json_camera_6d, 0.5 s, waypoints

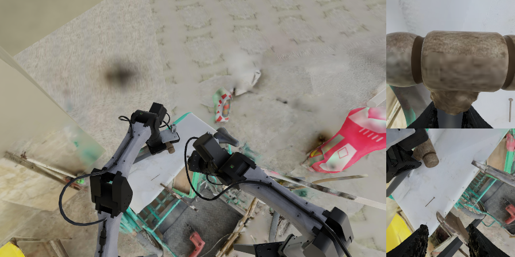R 3 123 773, -45 9 89, 86 30 40, 38. L -148 90 922, 4 48 87, 42 79 -45, 19. Camera 916, -2 -47 -88
{"right": {"position": [0.003, 0.123, 0.773], "rotation": [0.231, -0.949, 0.213, 0.864, 0.301, 0.404], "gripper": 0.038}, "left": {"position": [-0.148, 0.090, 0.922], "rotation": [0.907, -0.386, 0.172, 0.420, 0.786, -0.453], "gripper": 0.019}}

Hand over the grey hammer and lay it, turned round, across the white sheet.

{"right": {"position": [0.010, 0.133, 0.776], "rotation": [0.227, -0.942, 0.248, 0.876, 0.309, 0.372], "gripper": 0.037}, "left": {"position": [-0.162, 0.107, 0.967], "rotation": [0.945, -0.274, 0.181, 0.327, 0.823, -0.464], "gripper": 0.000}}
